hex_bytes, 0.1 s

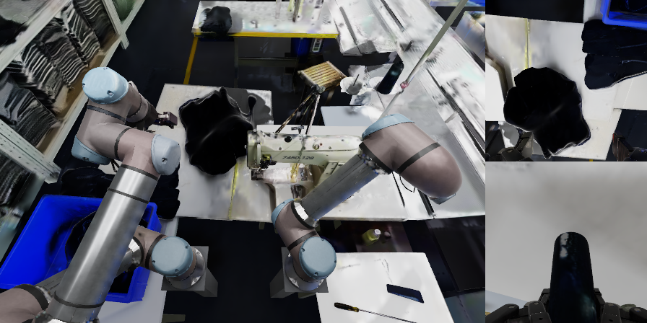R 646 997 713, -41 71 57, -81 -1 -58, 49. L -280 581 529, 1 89 46, -100 1 -1, 87. Camera 1097, 0 83 55, 100 0 0

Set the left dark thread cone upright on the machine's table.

800800800800800800D2080080080080080080000F
